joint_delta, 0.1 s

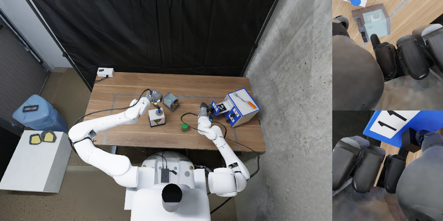R joints -53 -40 -17 -128 -112 37 58, 554 -302 151, 37 -87 -34, -92 -39 0, 14, tips -53 -152 225, -51 -174 224, -27 -140 130, -8 -146 122, 9 -152 116. L joints -25 67 90 -137 9 41 -28, 531 98 251, -1 0 -100, 100 -8 -1, 42, tips -63 146 219, -63 199 219, -28 152 127, -8 157 118, 9 162 111. Camera -86 39 1314, 47 1 -88, 3 -100 1

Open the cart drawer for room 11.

R502508491493497501512486t500500500i500500500 L500500500500500500500501t500501500i500499500
